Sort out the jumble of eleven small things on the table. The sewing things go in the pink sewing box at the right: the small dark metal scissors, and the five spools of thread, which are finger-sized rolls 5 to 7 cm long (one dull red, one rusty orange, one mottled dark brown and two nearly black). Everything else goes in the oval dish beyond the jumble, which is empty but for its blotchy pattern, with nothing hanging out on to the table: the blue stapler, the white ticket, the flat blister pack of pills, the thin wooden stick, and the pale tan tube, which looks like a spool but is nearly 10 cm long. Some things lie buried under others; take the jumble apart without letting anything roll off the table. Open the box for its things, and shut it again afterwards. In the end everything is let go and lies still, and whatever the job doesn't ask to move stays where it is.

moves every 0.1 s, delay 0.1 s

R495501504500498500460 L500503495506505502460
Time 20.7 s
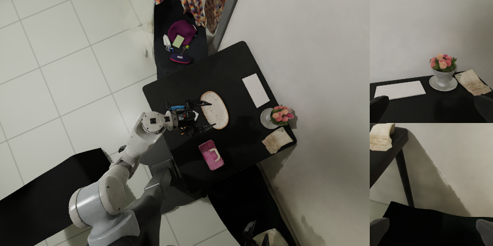C586 R595694136562559552565498424083e484687100 L532661273595527515516498401083e428687214

R491502508501497500460 L501506490513509504460
R486503512502495499460 L500510489515510506464
R483504514502494499460 L500510487514511506483
R482504515502494500463e487501510 L501510488514511506493
R482503515502494499480e487501511 L501510488514511506500
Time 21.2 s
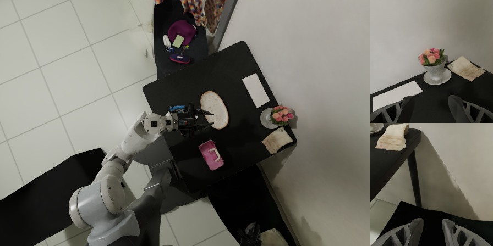C586 R588695142558557559572499430002e479687101 L533664267595532504496524403032e419683221

R484503514502494499500 L500510488514511506500
R483504513501494500500 L500510489514511506500
R482504515502494499500 L500509489514511506500
R482504515502494499500 L500509488515510506500
R482504514502494500500 L501509488515510506500
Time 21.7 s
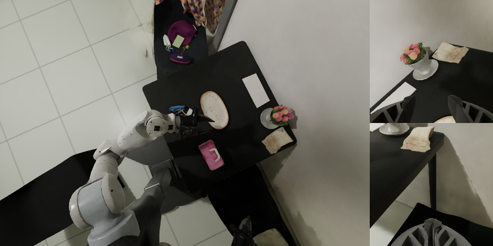C586 R580697149552554566578500438000e473688103 L533668261591542496474548416032e413678230

R482503515502494499500e488499506 L501508486514512505500
R482504515501494499500e488499507 L500508487514512505500
R482504515502494500500 L500509488515511506500
R483503515502494500500 L500508488515511506500
R482504515502494499500 L500507487515511505500
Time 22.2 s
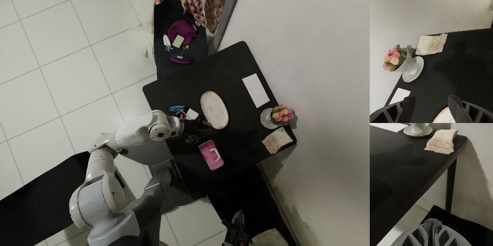C586 R571699157546551573585501447000e467687105 L533673255584553490453564439032e410672238

R482503515502494499500 L501507487515511505500
R482504514502494500500 L501507487514511505500
R482503515502494499500 L501506488514511505500
R482504515501494499500 L501506487515511505500
R483503514502494500500 L501506487515511505500
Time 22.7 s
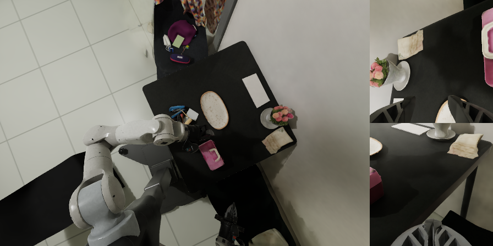C586 R562701164538548579590501456000e462686105 L533677249577563490437572469032e410665247

R483503514502494500500 L501506487515512505500
R482504515502494499500 L501506488515512505500
R481505515502494499500 L501506488515511505500
R482505514502494500500e494498494 L501505487515511505500
R482505514502494500500e496498494 L501505487514512505500
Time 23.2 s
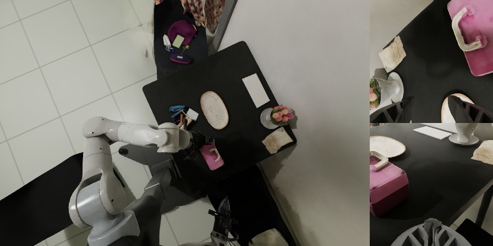C586 R554702172530544585594501466000e458685105 L534681242569573494427569503032e414658255

R482505514501494500500 L501505488514512505500
R482505515501494500500 L501506488515511505500
R483505515502494499500 L501505487515511504500
R482505514502494500500 L501505487515511504500
R485504511501495500500 L501505488515511505500
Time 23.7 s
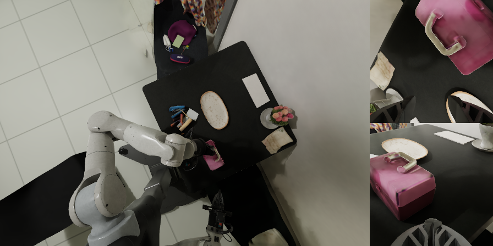C586 R545704179522542588597500476000e456684104 L534684237561579502425556536032e422655259

R488503509501496500500 L502505487514512505500e520496507
R494502505 L502505487514512505500e520494507
R497501502 L501505489515511505500
L502505487514511504500
L502506487514511504500
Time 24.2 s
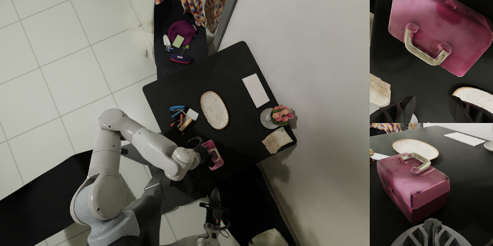C586 R543705181519541589598500479000e455684103 L534688231554583512431536563032e432654261

L501503492508507503500e514492506
L501502493507506503500e513488508
L501502495510507503500
L501503493509507503500
L501502497505503501500
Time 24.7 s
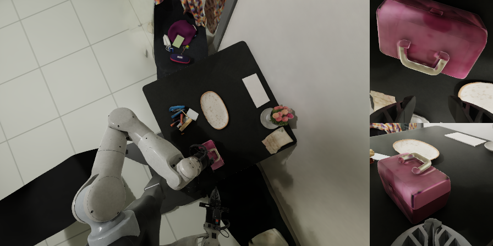C586 R542705181519541589598500480000e455684104 L534690227551584519439520577032e439653262

L501502497504503501500e508490505
L501503496505504502500e511487507
L501502497507505502500
L501502496507505502500
L501502496505503502500
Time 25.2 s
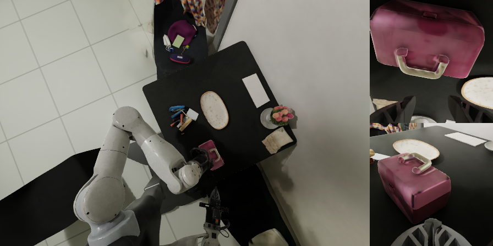C586 R542705181519541589598500480000e455684104 L534691224550583524445510583032e444651263

hold
hold
hold
hold
hold
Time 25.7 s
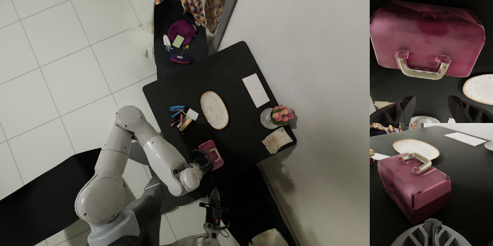C586 R542705181519541589598500480000e455684104 L535691224550583525445508583032e446649264

hold
hold
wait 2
L502508503503504496500
L504516506506507492500
L501523506508509492500
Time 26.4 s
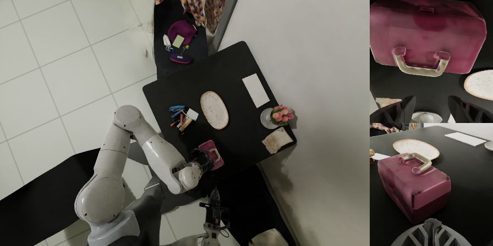C586 R542705181519541589598500480000e455684104 L536694226557578527450507586032e443649264

L502523505509509492500
L501525506509509492500
L502525507508509491500
L504525507505506495500
L506525506503502498500
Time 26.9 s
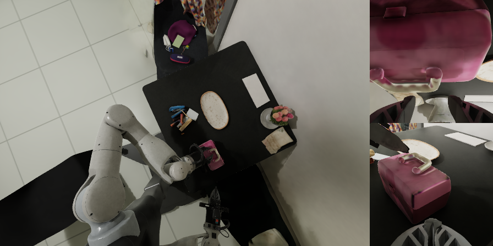C586 R542705181519541589598500480000e455684104 L539706230572564527465501593032e435649265

L508516504
L505512502
L504505501500501500468
L501502499500501500468
L499501499500500500483
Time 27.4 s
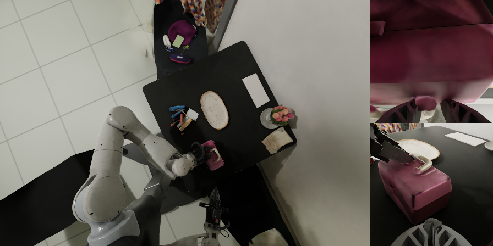C586 R542705181519541589598500480000e455684104 L542710231573563527465500594008e435651264

L499501499500500501493
L499501499500500501493
L499501498500500500493
L501499499496500508493
L503497500491500515493
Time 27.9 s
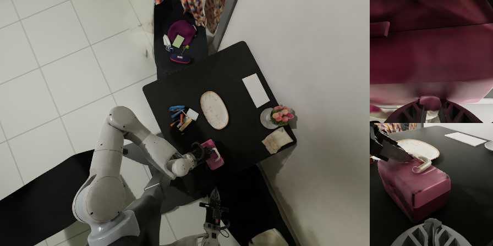C586 R542705181518541589598500480000e455684104 L542710231570567526464500593008e437650264

L504496501490501517493
L505496503491500517493
R495503506501500500500 L505496504492500517493
R490507513503500499500 L506496504492500517493
R485510518504501499500 L507496505491499517493
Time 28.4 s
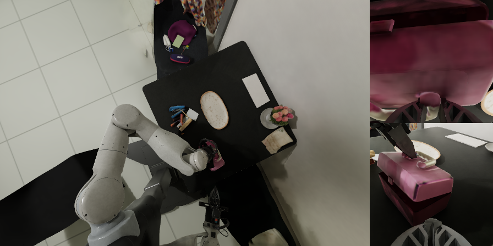C586 R541706184519538590598499480000e453683105 L543709231543589512465505593008e446648265

R483512519504501500500 L508496506492499515493
R488508512503500501500 L507497506496499509493
R491507509502500501500 L506497506496499507493
R492506511503501500500 L505498504495500509493
R491507511e496498496 L506498505496500508493e519484501
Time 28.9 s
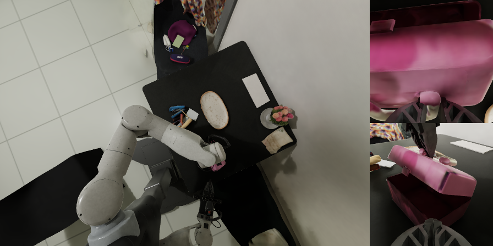C586 R535710191520533592598500479000e448681107 L545708232523597500463508593008e456645263

R492506508501500500500e498499494 L506498505497499506493e516481502
R495504504 L504498504499499503493
R496503504501500500500 L504498503499500504493
R497503504 L503498502497500506493
R496504504 L504498503497499505493e513483500
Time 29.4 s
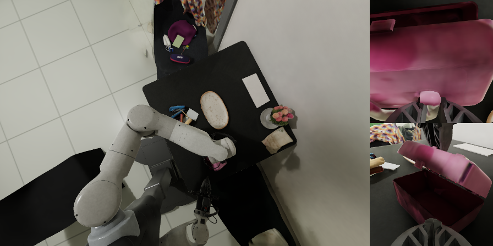C586 R532711194520531593598500479000e446680106 L546708233512599495462509592008e463640263

R497503504501501500500 L504498504498500505493e513479501
R497503505 L504498504498500505493
R496504504501500500500e501500494 L505498504498499505493
R498502502e503501492 L504499503
R498502500 L503498502e504488501
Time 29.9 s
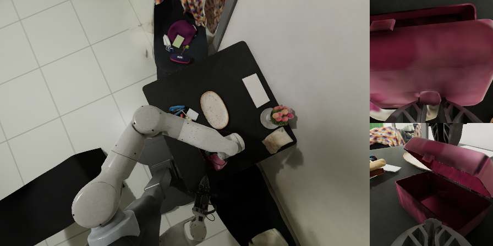C586 R531712196521529593598499478000e446680106 L547708234504600491461510592008e468635262

Le501489502
L501498502
hold
hold
hold
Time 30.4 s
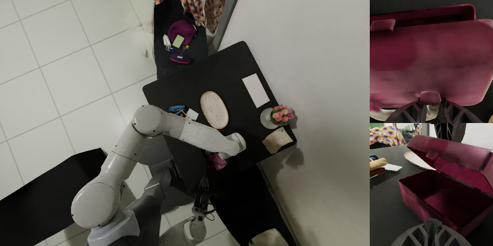C586 R530712196521529593598499479000e446680105 L548707234504600491461509592008e469632262

hold
L500500500500500500515
L500499501500500500515
L500499501500500500510
L500500500
hold
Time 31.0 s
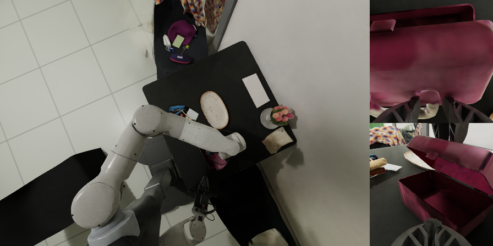C586 R530712196521529593598500478000e446680105 L548707234504600491461509591021e468631263

hold
L499491500502500497500
L498481500505498494500
L490474498507498490489
L481472496508498489489e471483515
L486483496505499494494e483484509
L484490493505500493489
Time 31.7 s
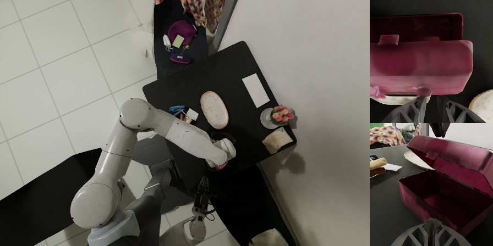C586 R530712196521529593598500478000e446680105 L543698235517599502457506590011e459628268

L475492495508497490489
L469499487508498490500
L468508484508498491500
L472518486506499493500
L478524487504500495500
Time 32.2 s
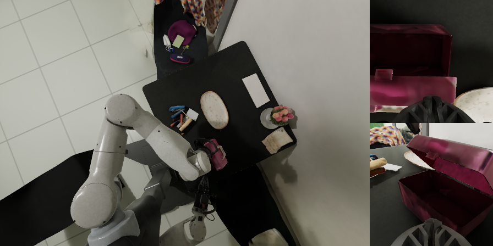C586 R530712196521529593598500478000e446680105 L531697232533593517452501588000e449627270

L486530492
L492533495e502507498
R502494510 L497533499e505507498
R504488519 L498531500
R506480527501499500500e514507509 L499524501
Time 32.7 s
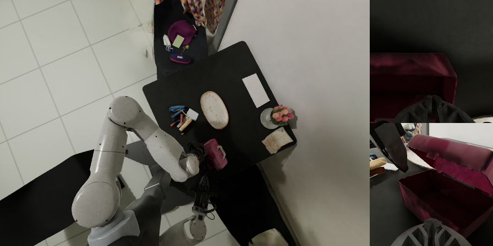C586 R531711200521530593598500478000e448681107 L526714229536591519453500588000e448632270

R507479529e517508509 L501517502
R512489529501498499500 L505512503
R517499528 L505511503
R518503522 L503506503
R516499517 L500503501
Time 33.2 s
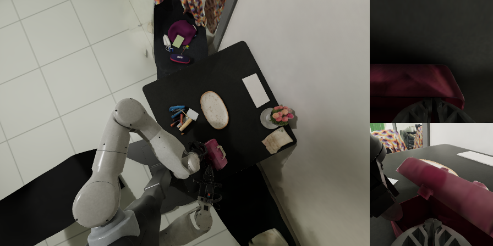C586 R537707213519530594598501480000e457684113 L528720230536591520452500588000e449635269

R515493511
R514487508e517504502
R514486508e518504501
R514488509
R515490509
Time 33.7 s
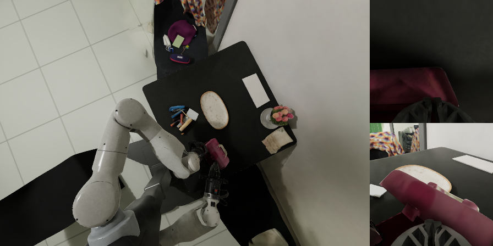C586 R544703217519530594598501480000e465686117 L528720230536591520452500588000e449635269

R516492509
R517494509
R517495509
R511497506
R509498505e512501500
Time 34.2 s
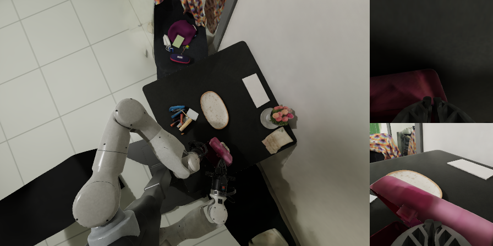C586 R551700221519530594598500480000e473687120 L528720230536591520452500588000e449635269

R510500506e514501500
R511500506
R507500504
R506500503
R506501502
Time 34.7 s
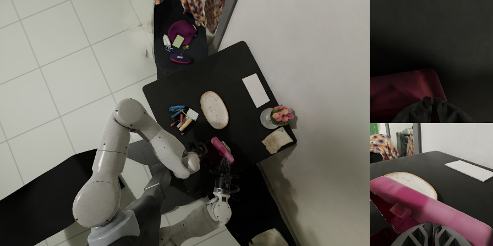C586 R555701224519530594598501480000e478687121 L528720230536591520452500588000e449635269

R507500503
R507500503
R507500503
R506500503
R503499502
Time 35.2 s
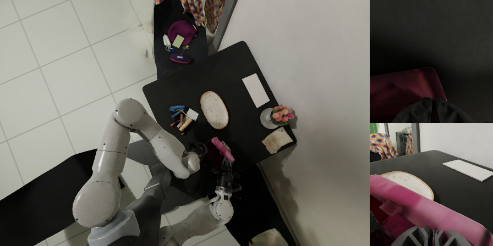C586 R558701225519530594598501480000e479687122 L528720230536591520452500588000e450635269

R502498501
R501498500
R501498500
R501498500
R501498500
hold
R500498490 L509500496496499503500
R498497480 L519501492492498507500
R499498471 L526498488491498508500
R500497468 L526499484490498508500
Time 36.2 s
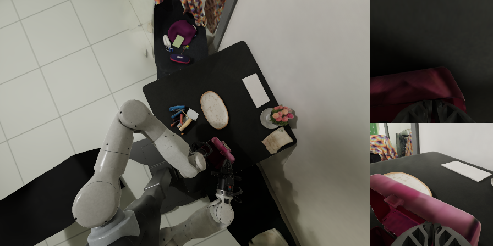C586 R558700220519529594598500480000e480687119 L532721226528595512451503587000e455636267

R506492470497494500500 L525500481490498508500
R511489473495488500500 L524500481490497509500
R520483476495486498500 L523500480490497509500
R521485478495486499500 L524500481490497509500
R521484478495486500500 L521500484491498508500
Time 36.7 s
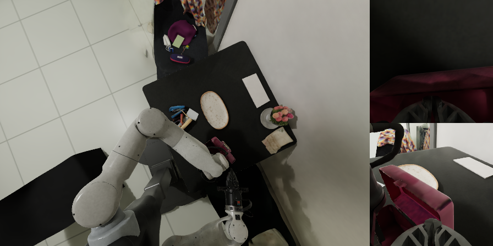C586 R562693205499535594600500501000e494686109 L544722212509599491446512583000e471638260

R520484477495486500500 L519499488492498506500
R518484476494486499500 L510499495496498503500
R514485476494487498500e546475475 L504499501
R508490486496492499500e531480475
R505496486496493499500
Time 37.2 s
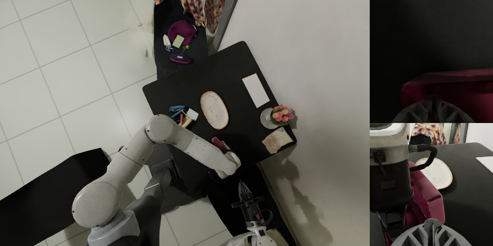C586 R569685194479543588597500524000e516677102 L549722209504599485444515581000e477639255

R501495485496492499500
R505493485496493498500
R503495489497494499500e518482483
R502498494499497500500e514484481
R502502493497497499500
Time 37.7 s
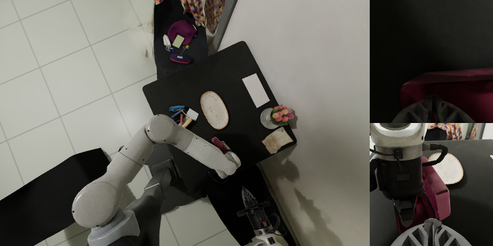C586 R569682189470546583594499535000e524670096 L549722209504599485444515581000e477639255

R500500493498497500500
R502498493498497500500
R501499493498497500500e510485487
R502498494499498499500e511483484
R502501493497498499500
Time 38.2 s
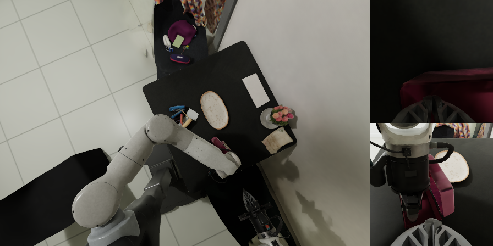C586 R570681185465548580592499540000e528665091 L549722209504599485444515581000e477639255

R501500495498497500500
R501500496
R501501498e503493493
Re502494493
R501503498
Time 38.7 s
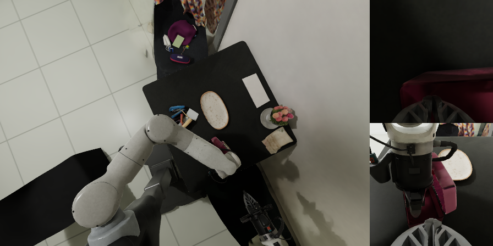C586 R570680184463549579591500542000e530661089 L549722209504599485444515581000e477639255

R500502499
hold
hold
hold
L497500497
L493500493
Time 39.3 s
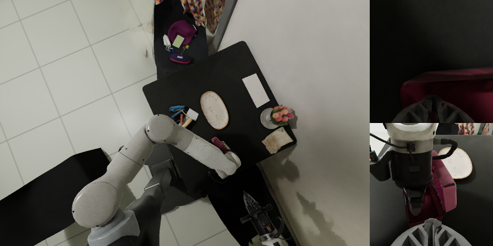C586 R570681184463550579591500542000e531661089 L549722209504599485444515581000e477639256

L489501492
L486502494
L490502497
L492501497
L491501498
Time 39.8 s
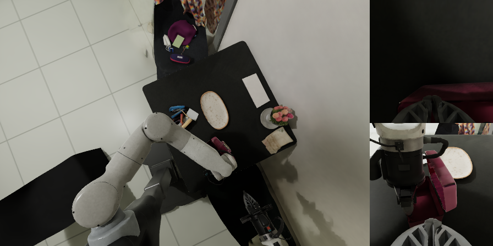C586 R570681184463550579591500542000e531661089 L545721207505599485444515581000e475639257

L490502498
L493502497
L494502498
L493502498
L492502498
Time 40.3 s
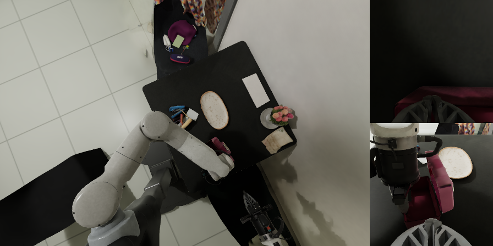C586 R570681184463550579591500542000e531661089 L541721207505599485444515581000e473639258

L492501498
L495501498
L497502498
L498502498
L498502498e503497499
